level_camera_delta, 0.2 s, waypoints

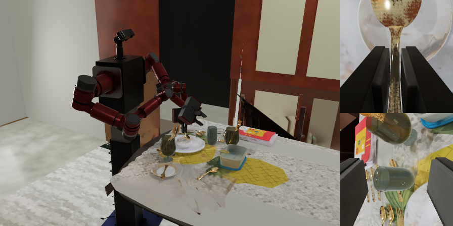R 193 651 1661, 74 65 18, -42 65 -63, 46. L 93 765 1764, 2 99 -16, -95 -3 -31, 8. Camera 859, 0 34 94, 100 0 0

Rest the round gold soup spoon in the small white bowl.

R500500500500500500499 L495511500504501500494
